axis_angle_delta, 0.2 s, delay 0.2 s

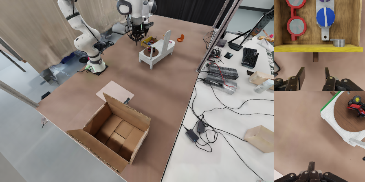R 381 -324 317, -1 0 -100, 86 52 -1, 0. L 218 145 133, 1 0 -100, -26 -97 0, 40. Camera 853 -1111 864, -31 50 -81, 86 51 -2

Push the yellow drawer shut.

right position: 0.0 0.0 0.0; gripper: 0.0
left position: 1.0 -0.2 -4.0; rotation: 0.18 0.98 0.12 0.8; gripper: 4.0
